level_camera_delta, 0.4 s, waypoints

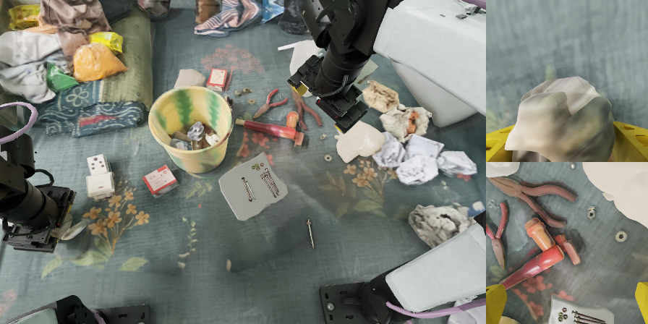R 184 398 335, 14 96 25, 68 9 -73, 94. L -342 520 113, -20 98 -1, 5 2 100, 58. Camera 552, 5 89 45, 100 -6 0

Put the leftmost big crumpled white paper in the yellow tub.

R572507489493533509501 L506464502501499501474
